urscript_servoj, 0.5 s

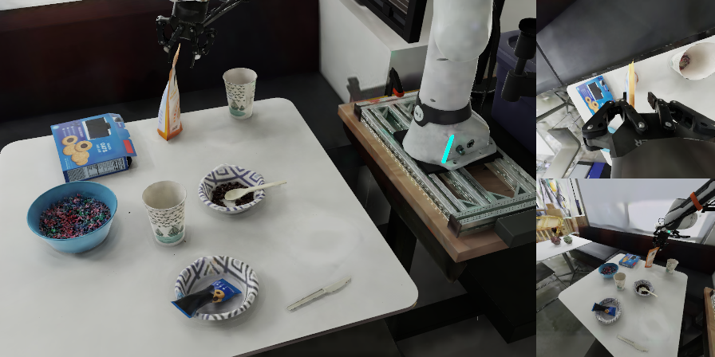R joints -32 10 3 -125 5 149 -105, 541 -297 197, 24 -8 -97, -91 32 -25, 51. Camera 737 934 852, -25 -73 -64, -95 32 1
servoj([-0.5636, 0.1790, 0.0529, -2.1773, 0.0928, 2.6051, -1.8355])
rq_move(109)

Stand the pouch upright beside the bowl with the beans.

servoj([-0.5613, 0.2060, 0.0541, -2.1586, 0.0911, 2.6395, -1.8426])
